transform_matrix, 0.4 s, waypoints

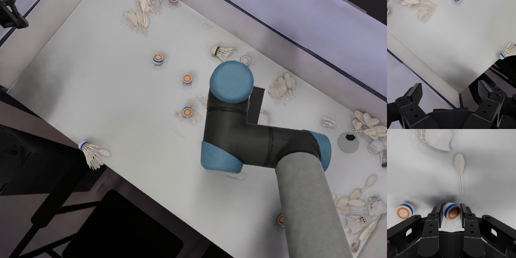R 431 -18 29, 1 0 -100, -93 -37 -1, 26. L 329 391 306, -1 1 -100, -67 -74 0, 85. Camera 244 -69 865, 14 10 -99, 58 -81 0
right matrix: 0.371 -0.928 0.005 0.431 -0.928 -0.371 0.001 -0.018 0.001 -0.005 -1.000 0.029; gripper: 0.026
left matrix: 0.739 -0.674 -0.011 0.329 -0.674 -0.739 0.012 0.391 -0.016 -0.001 -1.000 0.306; gripper: 0.085

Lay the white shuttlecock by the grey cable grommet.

right matrix: 0.373 -0.928 -0.003 0.430 -0.928 -0.373 -0.001 -0.017 0.000 0.003 -1.000 0.045; gripper: 0.047
left matrix: 0.739 -0.674 -0.011 0.329 -0.674 -0.739 0.012 0.391 -0.016 -0.001 -1.000 0.305
